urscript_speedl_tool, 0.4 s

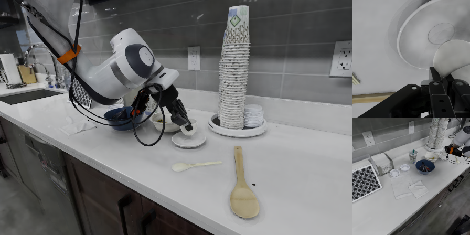R 28 265 627, 51 85 12, 5 -16 99, 7. Camera 339, -2 35 94, 100 5 0

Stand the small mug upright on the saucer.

speedl(in_tool([0.022, -0.010, 0.032, 0.03, 0.16, 0.02]), a=5)
rq_move(254)
